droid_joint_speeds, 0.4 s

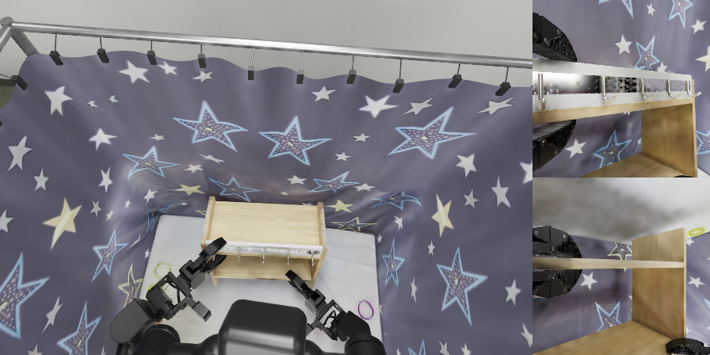R joints 29 -24 6 -94 86 -35 -26, 286 -97 158, 68 72 -14, 19 2 98, 15. L joints 44 23 19 -139 -53 -34 -14, 323 136 401, 75 -65 -14, -17 2 -98, 76. Camera 72 7 1406, 45 1 -89, 6 -100 2

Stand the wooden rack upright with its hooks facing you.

[-0.38, 0.10, 0.19, 0.57, 0.36, 0.20, -0.57, 1.00, -0.04, -0.06, -0.08, 0.25, -0.51, -0.17, 0.64, 0.67]
